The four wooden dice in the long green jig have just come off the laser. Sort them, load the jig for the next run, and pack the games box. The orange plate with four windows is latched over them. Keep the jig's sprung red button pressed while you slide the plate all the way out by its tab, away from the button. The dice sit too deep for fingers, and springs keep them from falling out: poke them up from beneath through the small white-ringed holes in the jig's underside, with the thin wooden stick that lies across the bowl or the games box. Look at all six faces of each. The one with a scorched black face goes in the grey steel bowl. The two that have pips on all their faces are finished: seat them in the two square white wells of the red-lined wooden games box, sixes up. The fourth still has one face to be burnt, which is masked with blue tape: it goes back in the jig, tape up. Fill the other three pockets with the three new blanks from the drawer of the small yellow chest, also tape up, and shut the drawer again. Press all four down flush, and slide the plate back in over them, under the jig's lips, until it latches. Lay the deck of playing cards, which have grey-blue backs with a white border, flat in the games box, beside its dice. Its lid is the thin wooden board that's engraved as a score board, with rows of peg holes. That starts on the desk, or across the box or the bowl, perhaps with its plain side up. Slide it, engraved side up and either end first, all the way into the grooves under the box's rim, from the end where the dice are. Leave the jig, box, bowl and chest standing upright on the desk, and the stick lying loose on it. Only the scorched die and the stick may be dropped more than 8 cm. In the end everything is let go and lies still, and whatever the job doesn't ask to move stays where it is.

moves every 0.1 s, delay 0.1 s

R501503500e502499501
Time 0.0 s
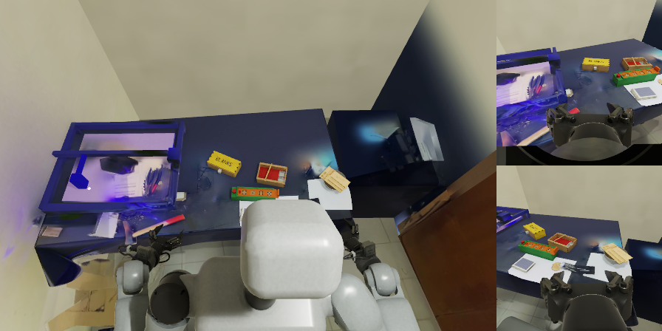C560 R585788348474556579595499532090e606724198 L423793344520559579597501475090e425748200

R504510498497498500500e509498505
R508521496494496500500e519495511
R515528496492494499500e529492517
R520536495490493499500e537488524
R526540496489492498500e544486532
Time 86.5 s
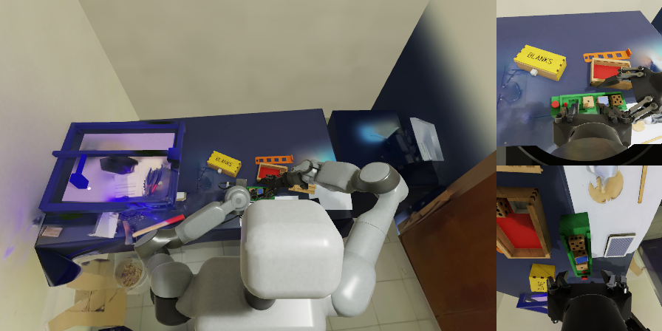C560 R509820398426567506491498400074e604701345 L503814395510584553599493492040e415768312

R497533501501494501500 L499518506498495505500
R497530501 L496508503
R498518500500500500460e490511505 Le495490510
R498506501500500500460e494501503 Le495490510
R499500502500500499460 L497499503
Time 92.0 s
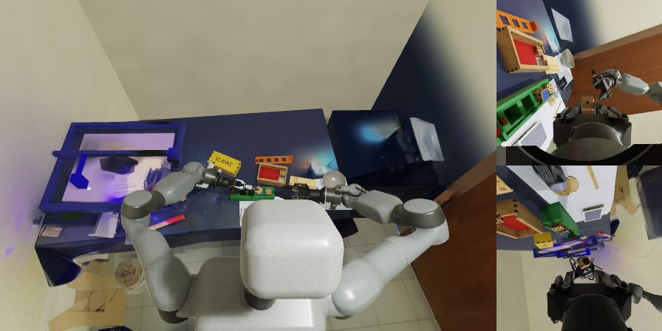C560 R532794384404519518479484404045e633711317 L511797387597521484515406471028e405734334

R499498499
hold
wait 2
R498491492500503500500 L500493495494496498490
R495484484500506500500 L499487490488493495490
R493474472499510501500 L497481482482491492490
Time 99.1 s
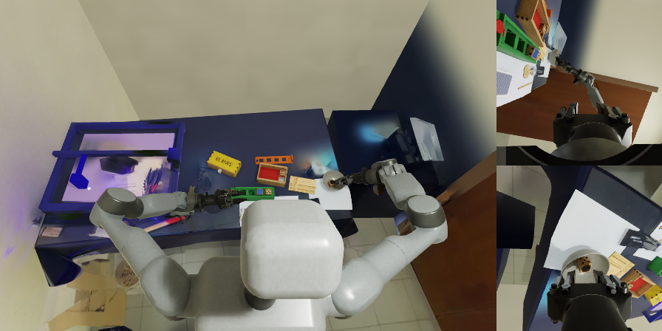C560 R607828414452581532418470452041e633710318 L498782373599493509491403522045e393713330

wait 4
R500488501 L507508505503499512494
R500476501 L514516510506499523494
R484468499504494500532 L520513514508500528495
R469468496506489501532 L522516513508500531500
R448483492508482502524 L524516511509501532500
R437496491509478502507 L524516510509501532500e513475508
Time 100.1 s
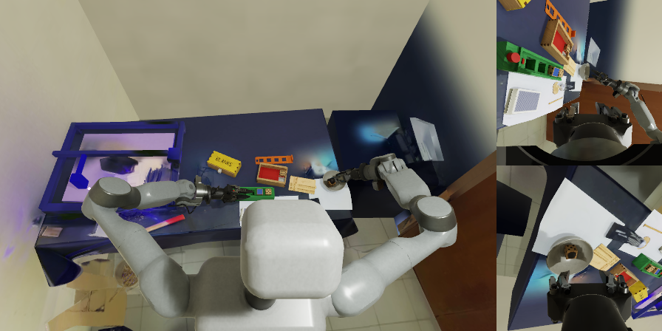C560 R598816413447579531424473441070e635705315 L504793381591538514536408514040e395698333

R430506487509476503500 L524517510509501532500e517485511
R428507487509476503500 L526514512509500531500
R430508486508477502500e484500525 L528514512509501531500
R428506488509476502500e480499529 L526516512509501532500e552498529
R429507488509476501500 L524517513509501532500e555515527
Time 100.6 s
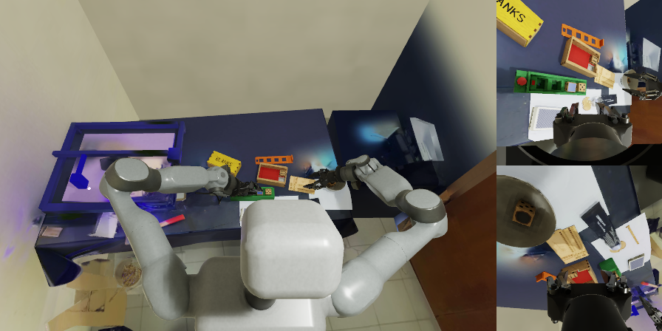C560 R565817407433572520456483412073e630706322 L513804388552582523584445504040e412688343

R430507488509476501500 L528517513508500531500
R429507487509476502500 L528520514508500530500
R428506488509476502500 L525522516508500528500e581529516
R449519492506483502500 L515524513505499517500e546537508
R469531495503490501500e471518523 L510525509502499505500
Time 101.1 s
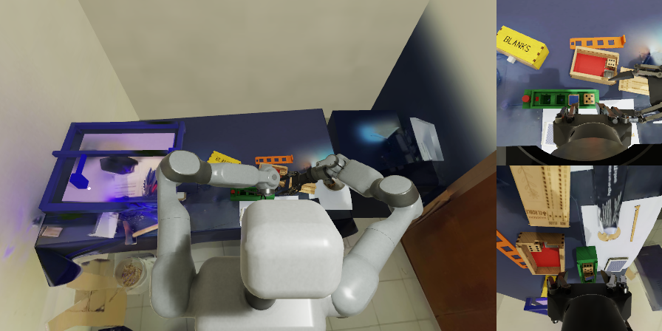C560 R532819401426567503495498400073e617708336 L523815395503594533600497500040e443696355

R491539496501497499500e478519515 L500516506
R497535496 L501505501e494521499
R501521497499500500460 L502500500e492518499
R501510498499500500460 L503502497
R500503500500500500460 L503500499
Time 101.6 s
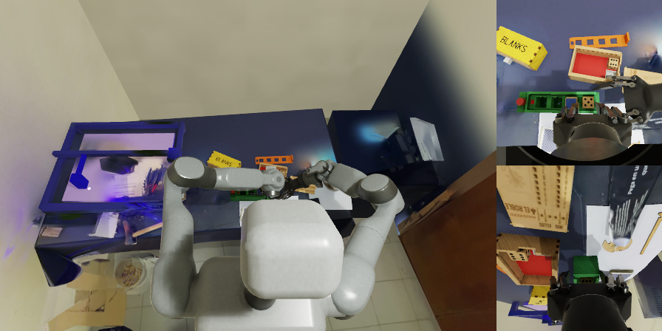C560 R527832399426567500501500400059e609716341 L523820397500594534600500501040e446707356

R500501500500500500460 L502500500
R500501500500500500460
R500501500500500500460 L502500499
L502500499
L502500499
R500502500 L502500499
R500504500 L502500499
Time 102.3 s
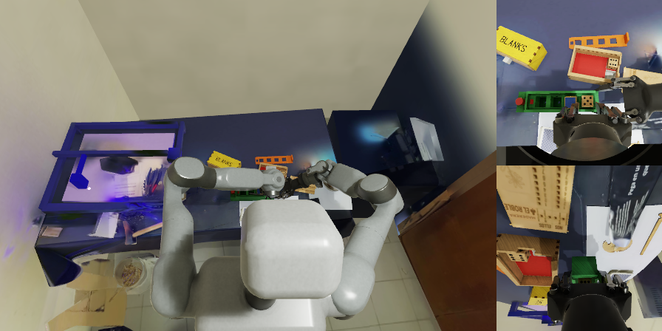C560 R527832399425567499501500400054e608716341 L523820397500594534600500502040e445707356

R501503500 Le495512499
R501503499 Le495512499
R501503499
R501503499
R501503499
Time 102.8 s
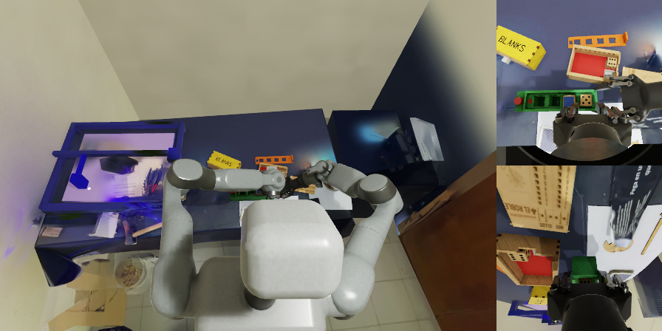C560 R527832400425566499501500400054e608716342 L524820397500594534600499501040e444711355

R501503499
R501503499
R501503499
R501503499
R501503499
R501503499
R501503499
R501503499
R501503499 L499507504500499500500
R501503499 L498515508500497500500
R501503499 L498518507e498531496
R501503499 L499518505e495536494
R501503499 L501512500499499500461
R501503499 L502503500500500500461
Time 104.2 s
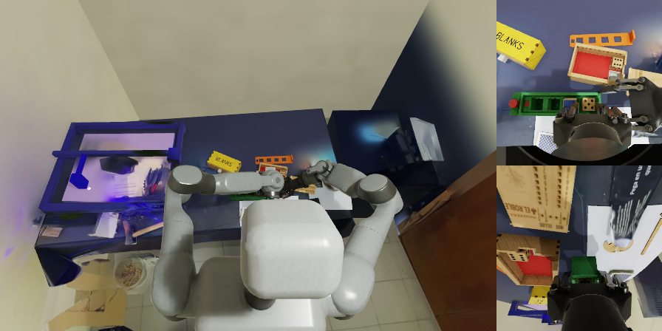C560 R527832400425566499501500400054e608716342 L523827400499594534600500504034e444719354

R501503499 L501499500500500500472
R502503499 L501499500500500500473
R502503499 L500499500500500500473
R502503499 L501499500500500500473
R502503499
R502503499
R502503499 L500489500
R502503499 L500479500
R502503499 L502469503500502494490e474502497
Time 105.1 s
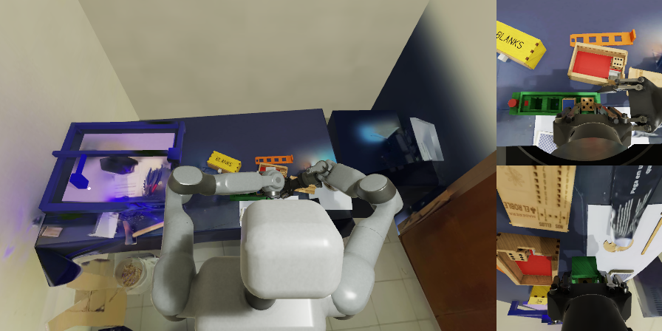C560 R527832400425566499501500400054e608716342 L523825400498594534600500504028e442720353

R502503499 L503466505500504488490e460507493
R502503499500500499521 L500472508499505478490
R502503499500500499521 L505476510499508471490
R502489499500500499519 L498481512499508470490
R500474500500500500506 L501481511499509469490e448520471
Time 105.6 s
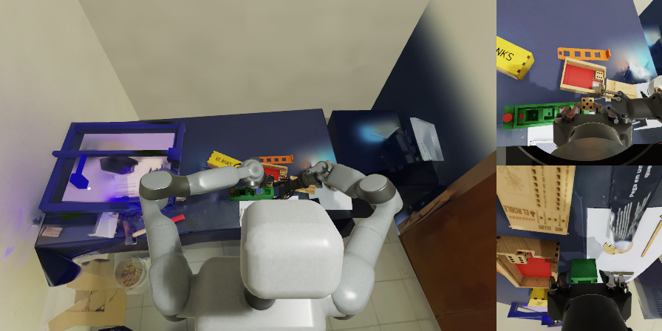C560 R527833399426567499501500400071e609716341 L524810405534588534594467494028e420722347

R504453505502502504500 L500482511499508469490e460522472
R509443506503503507500 L498483513499507470490
R523437511506507513500 L497487512499506476490
R532435516509511519500 L496491512499504481490
R533444517509512520500 L498495507500502490490
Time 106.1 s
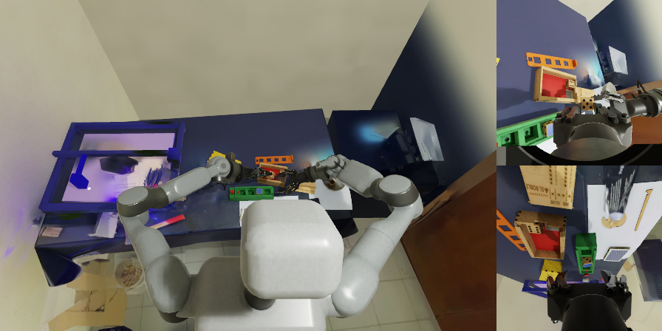C560 R531810402418556507495505400074e619707334 L525801410577559526564425481028e405729336

R525451517508511519500 L496501504
R502476512505506511471
R486498508502503504471 Le501489505
R483502502500500501478e497509503 Le501489505
R490498499500498501494e500506500
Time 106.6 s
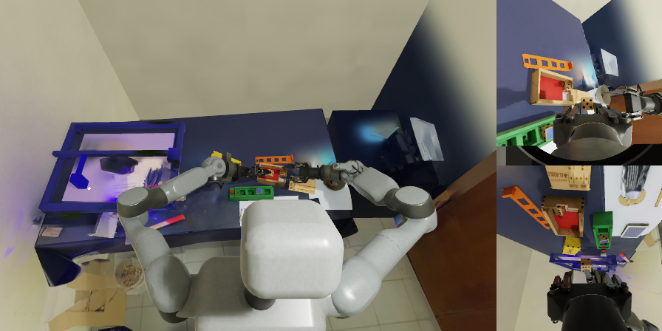C560 R536796409410538522480510403048e627709326 L524801411580554525559422480028e404730336

R499496500
R501498501 L502499500
R499497500
R499497500
R498496500
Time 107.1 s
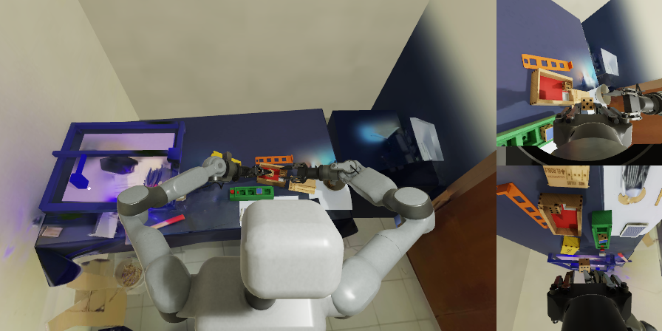C560 R535797409410537521481510402045e627711326 L524800411580555525559422480028e405728336

R498496500
R499496500
R499497500
R499497500
R499496500
R499496500
R493500502
R486503504501500501500
R480505504
R479505503
R481504504e496511503
R483503504e497512501
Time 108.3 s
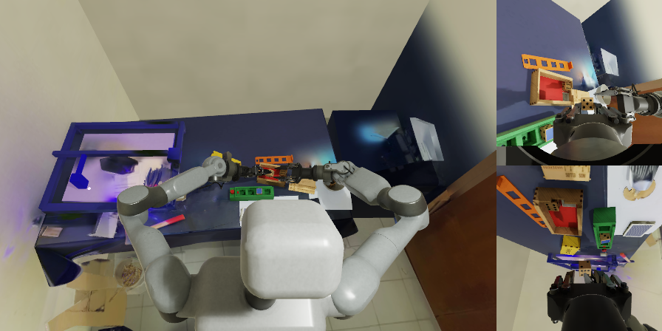C560 R528799410410537522481510402045e624713329 L524800411580555525559422480028e405728336

R490500503501500501460
R495498501501500500460
R498497500500500500465
R499497500500500501473
R499496500501500501473
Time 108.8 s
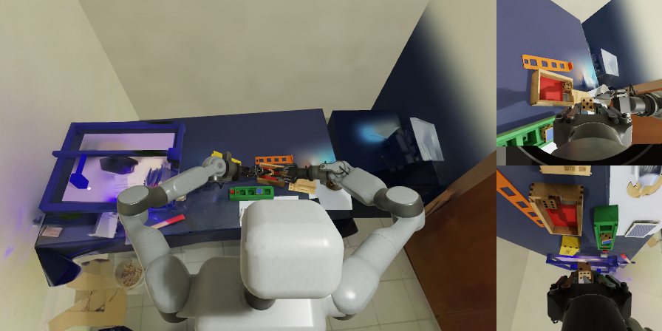C560 R525801411410537522480511403027e623716329 L524800411580555526560422480028e405728336

R499496500501500501473
R499496500
R499497500
R499497500
R499496500
R499496500
R499496501
R499497501
R499497501
R499496501
R499496500
R499496501
R499497501
R499497501
R499496501 L500500500500500500518
R499496501 L500500500500500500518
R499496501 L500500500500500500516
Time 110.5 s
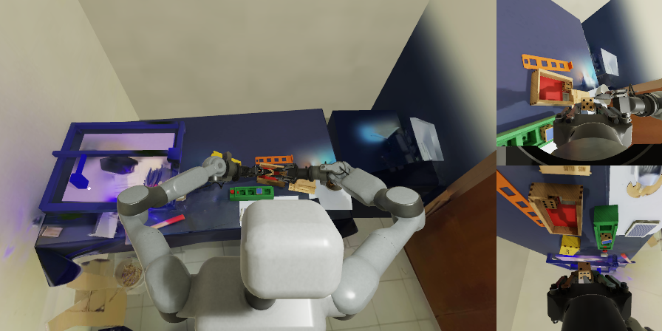C560 R525801411410536522480511403027e623716329 L524800411580555525559422480034e405728336

R499496501 L499500500500499500505
R499496501
R499497500
hold
L488494499
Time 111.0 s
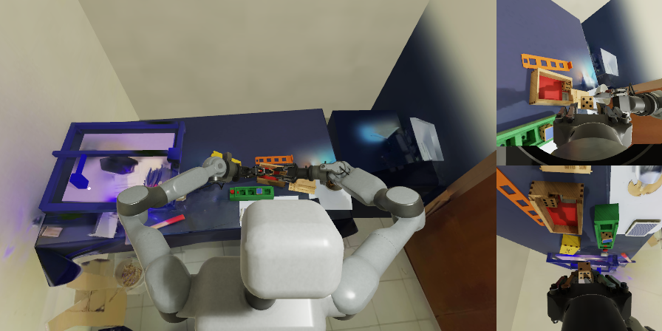C560 R525800411410536522480511403027e624716329 L525800411580554526559422480044e404728336

L478487495
R510496498500500499490 L473482495
R520493495 L477481494
R526507503493500490490e505491496 L488488496
R526523510487500480490e494487510 L497495499e498488502
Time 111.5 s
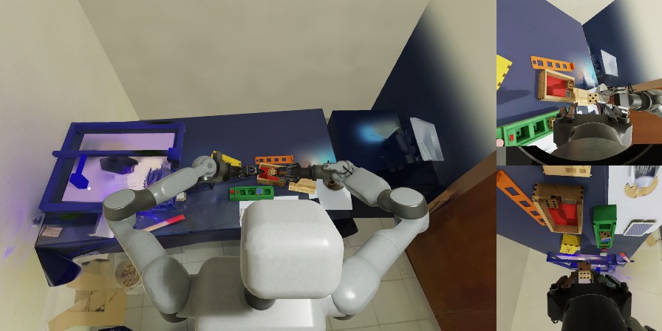C560 R529800410411540521481509402027e624714328 L514795408580555526560422481044e397724331

R519524519486500476490 L502498499e503488506
R515527520485499475490
R513531518486499477490
R511533517488499479490
R505530510492499487490
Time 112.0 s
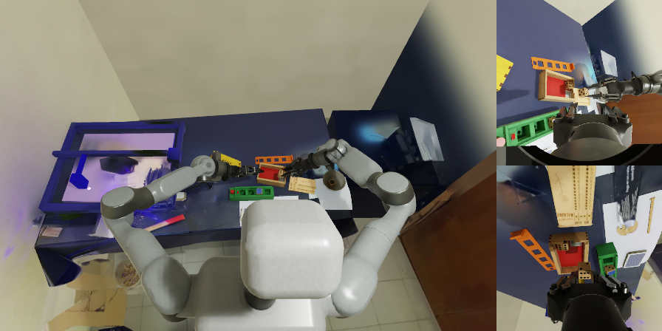C560 R541815417435576507480492402027e614709338 L514794408580555526560422481044e396721332

R499526505497499495490e476509516 Le503490505
R500518499 Le503490505
R502510498
hold
hold
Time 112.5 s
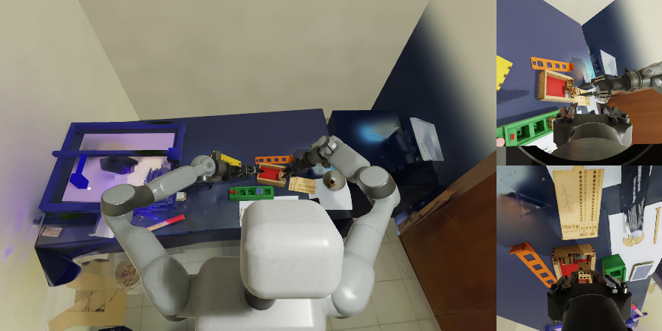C560 R541823419442581503480490403027e605711344 L514794408580554526560422480044e396718333

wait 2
R501509498
R502516498500499500490
R503521497
R502521497500498500490
R502514499
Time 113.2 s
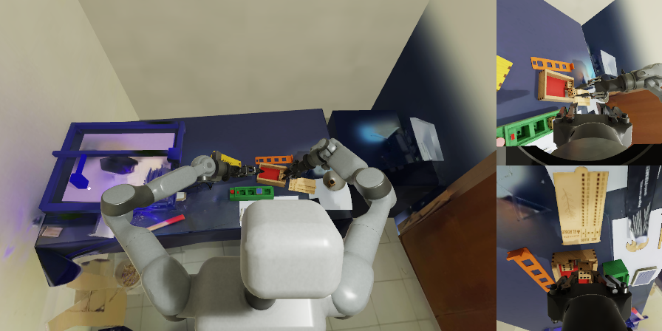C560 R542828419441581503482490402027e603714345 L514794408580555526560422480044e396718333

R503507500
R503502502
R504501502
R504502502
R504502502
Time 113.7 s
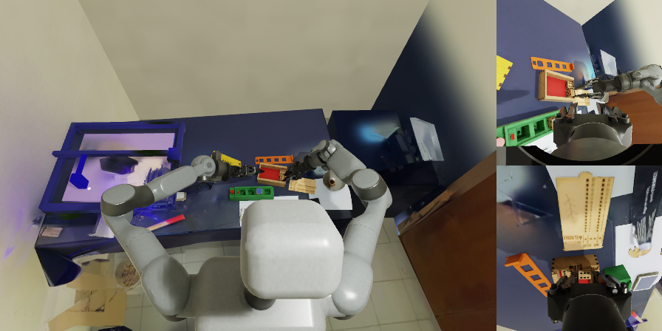C560 R543831419441581502483490402027e601717346 L514794408580555526560422480044e396718333

R501503501
R500504500
R498504499501500497490
R497503499502500494490
R496500498503500493490
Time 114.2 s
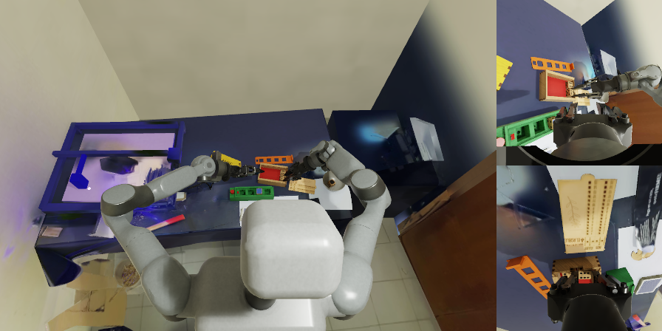C560 R544833420444583503482492402027e601717346 L514794408580555526560422480044e396718333

R497499499504500493490
R498498498502499496490
R498498499
hold
hold
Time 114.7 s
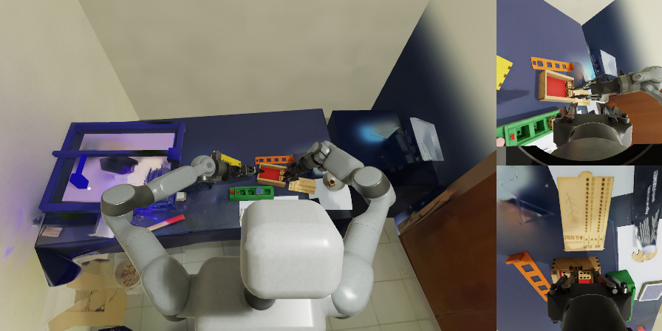C560 R543833420450586506482497402027e602713346 L514794408580555526560422480044e396718333

hold
hold
R501500499500500500514 L485508506502502507490
R501500499500500500506 L470516511504503514490
R500489500500500500505 L454522520506503520492
R501477500 L446526522507504524500
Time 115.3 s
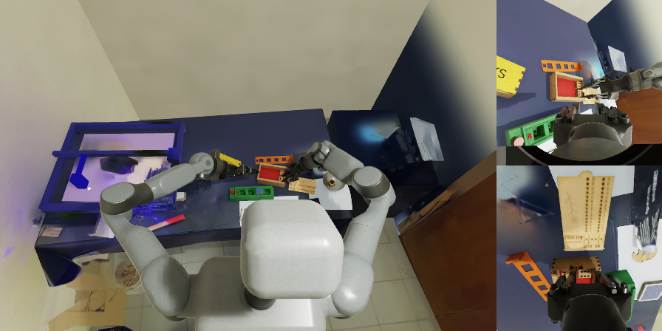C560 R542833419450586506482496402034e603712346 L507798410573564525569431476036e397715334

R501469502 L441528525508504526500
R502469502 L442528525508505527500
R502481501 L441529524508505527500e513481511
R501493501 L442528524508505527500e515482512
R501500499 L445528522507504525500
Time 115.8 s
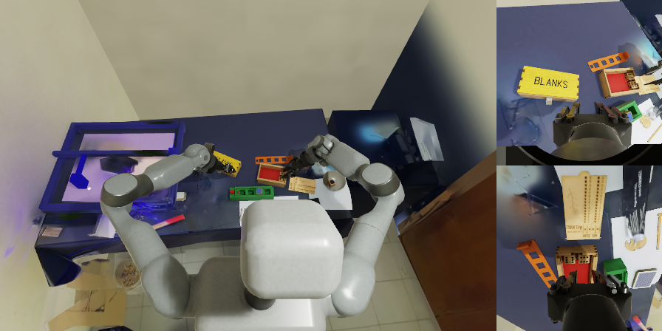C560 R542822420450586506482497402034e606705344 L477812420539587529589473462035e400708337

L451527520506503522500
L470526515504502513500
L488524511502501506500e520499512
L496516504e515497509
L496505502
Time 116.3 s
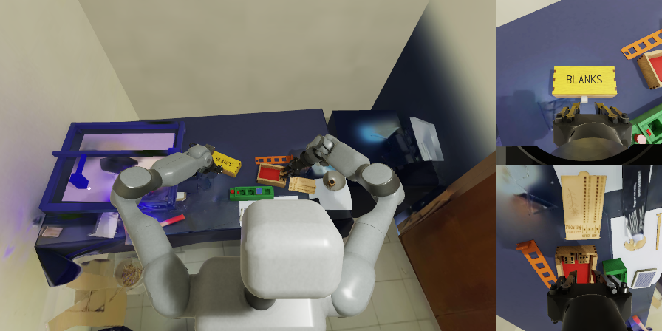C560 R542822419450586506482497402034e606705344 L462825427517592534591499457035e407706343

L497499502
L498500500
hold
hold
hold
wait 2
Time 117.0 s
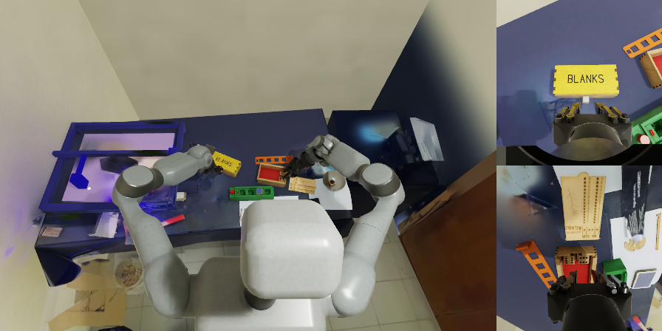C560 R542822419450586506482497402034e606705344 L461825428516592534591500458035e409706344

hold
L501507505
L502515509500499500500
L502519507
L502518505e518504509
L501511504499500500466e514498507
L499504502500500501466
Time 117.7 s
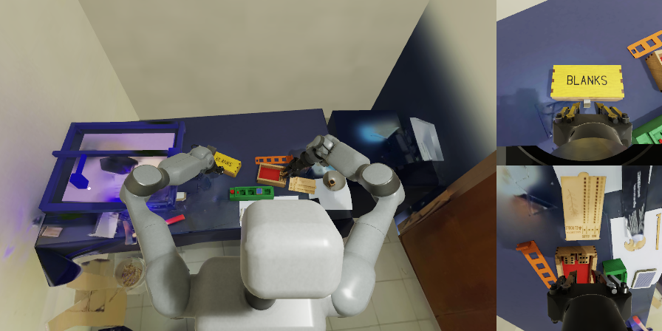C560 R542822419450586506482497402034e606705344 L463832431516593534591499458029e413708346

L498499502500499500477
L499499501500500500485
L500499501500500500485
L500499501500500500485
L497501496
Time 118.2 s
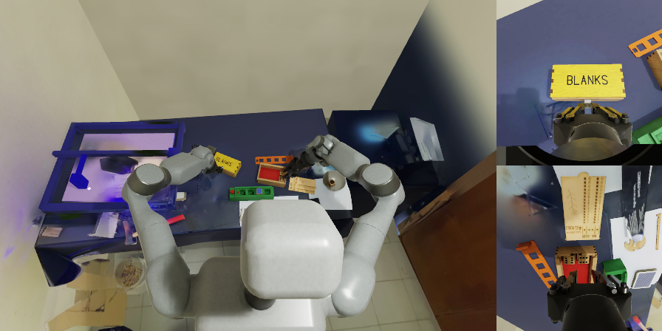C560 R542822419450586506482497402034e606705344 L462832431516593534591500458016e415708347

L495503492
L491502484
L488502478e487487494
L487502475e487486494
L487502475
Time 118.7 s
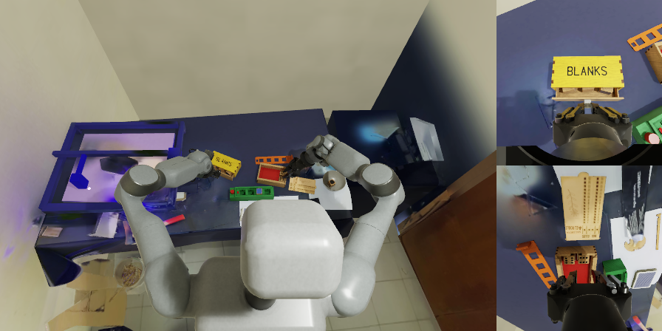C560 R542822419450586506482497402034e606705344 L459832425516592535591499459016e410705344

L488500477
L489499480
L494499488
L498499496
hold
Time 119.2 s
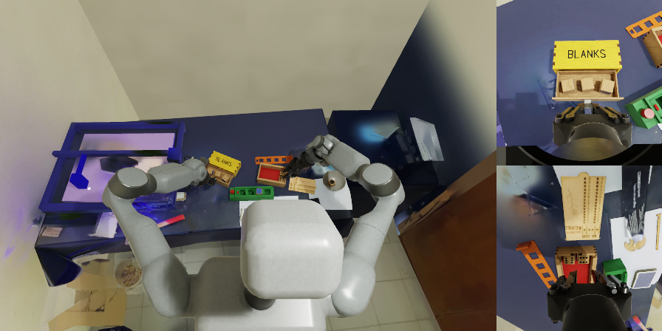C560 R542822419450586506482497402034e606705344 L455832416516593534591500459016e404702341

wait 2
L500500501500500500524
L500500501500500500524
L500500501500500500521
L501500500500500500506
hold
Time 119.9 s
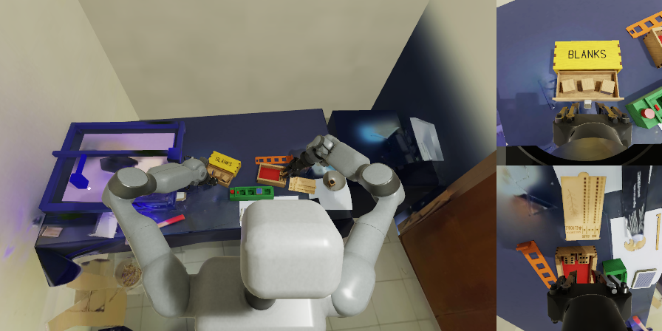C560 R542822419450586506482497402034e606705344 L455832416516593534591500459038e404701341

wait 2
L501488500
L501476500500501501500
L500474506498513507500
L501480508494524512500
L499487513494528516500e550474523
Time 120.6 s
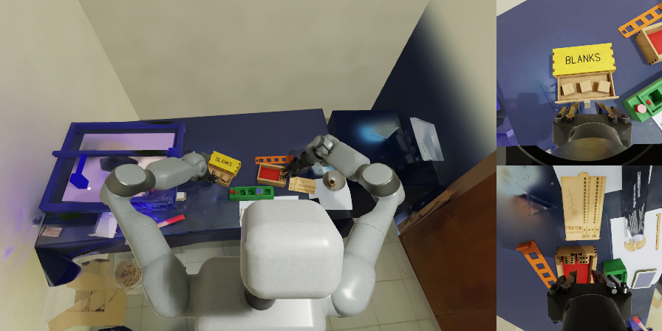C560 R542822419450586506482497402034e606705344 L456825416514595529585503447038e407696342

L495492516494528517500e558477523
L494495515494529518500
L492495516494528517500
L494495515494528517500
L495495515494528517500
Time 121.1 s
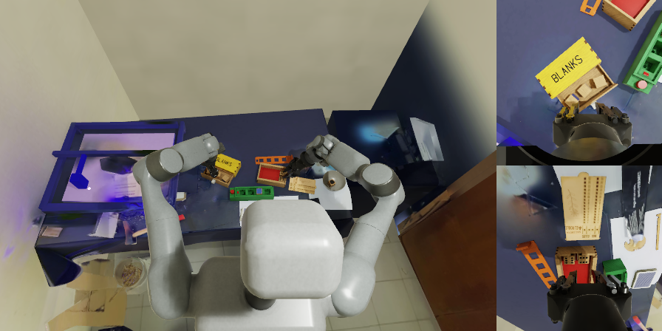C560 R542822419450586506482497402034e606705344 L455821421497599512543512411038e433689352

L497497513494529517500
L496497514494529517500
L495501513494528516500e527521503
L495504512494526516500e516526502
L498514507496516509500
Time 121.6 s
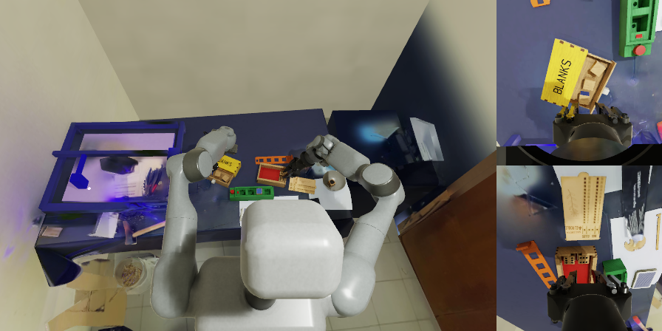C560 R542822419450586506482497402034e606705344 L452819428472596507489504401038e453694356

L502520504498508504500
L497514502499503502500
L500506500e496508500
hold
L501501498
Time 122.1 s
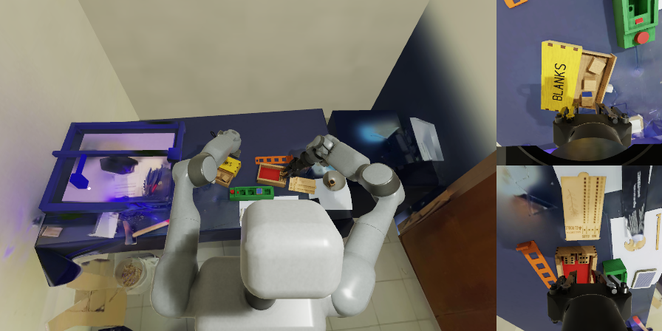C560 R542822419450586506482497402034e606705344 L452824430466594508477500403038e455702356

L499502498
L499502498
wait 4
L500510500
L499520501500499500500
L498523500
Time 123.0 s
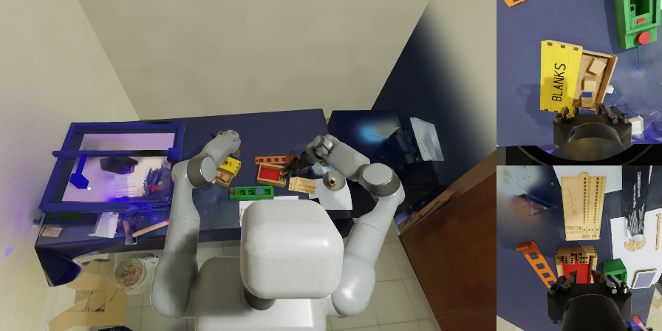C560 R542822419450586506482497402034e606705344 L452827430467594508478500403038e455704356

L497519501e493524499
L497509503500500500462e492515499
L501505499500499498462
L502500501500500499473
L501500500500500500474
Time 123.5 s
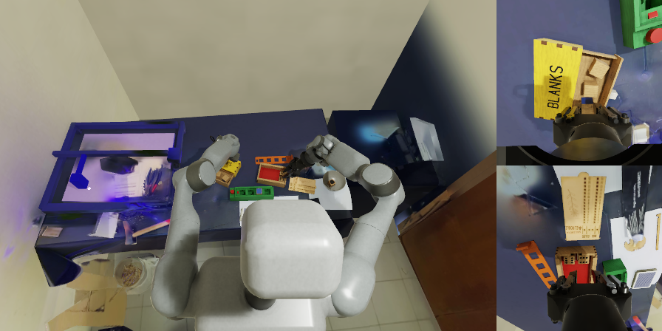C560 R542822419450586506482497402034e606705344 L451833430467594508478500403027e453712356

L501500500500500500474
hold
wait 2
L501490500
L501480500
L500465501500499499490
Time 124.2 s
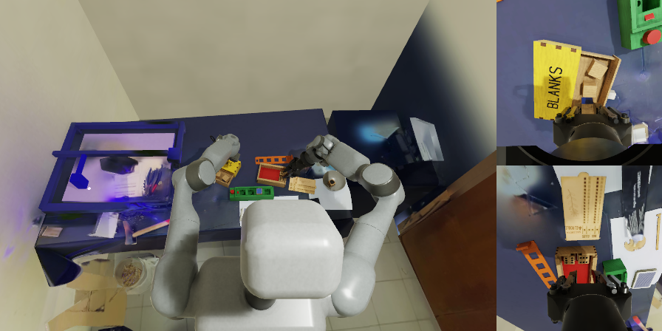C560 R542822419450586506482497402034e606705344 L451831429467594508477500403027e452710356

L501458499500499498490e476470501
L515469488497496486490e456475498
L531484476493493472490
L533492472492492468490
L533493474493492468490
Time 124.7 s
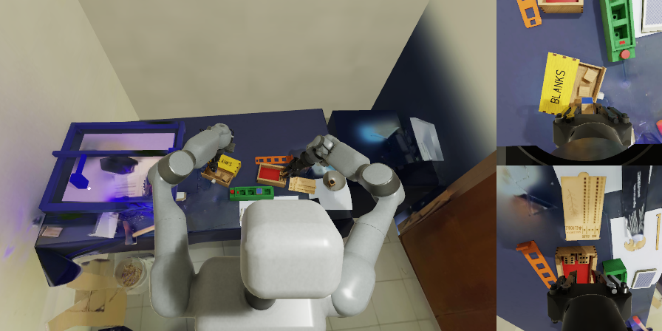C560 R542822419450586506482497402034e606705344 L458818424491600501485500401027e435699354

L534495472492493469490
L533496472492493469490e451523483
L533497472492492469490e453531480
L532497471492491468490
L533496472492492468490
